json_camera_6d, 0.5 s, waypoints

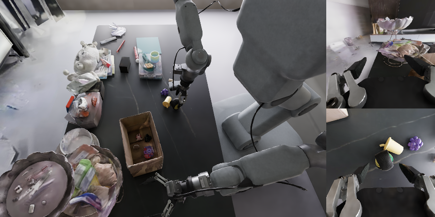R 80 -41 1032, -18 57 80, -8 -82 56, 86. L -74 321 645, -95 31 10, -21 -83 52, 100. Camera 894, 0 -56 -83
{"right": {"position": [0.080, -0.041, 1.032], "rotation": [-0.979, -0.038, -0.198, -0.082, -0.822, 0.563], "gripper": 0.086}, "left": {"position": [-0.074, 0.321, 0.645], "rotation": [-0.244, -0.474, -0.846, -0.210, -0.826, 0.524], "gripper": 0.100}}

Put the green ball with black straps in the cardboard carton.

{"right": {"position": [0.074, -0.023, 1.061], "rotation": [-0.980, -0.040, -0.196, -0.078, -0.825, 0.560], "gripper": 0.086}, "left": {"position": [-0.074, 0.321, 0.645], "rotation": [-0.244, -0.474, -0.846, -0.210, -0.826, 0.524], "gripper": 0.100}}
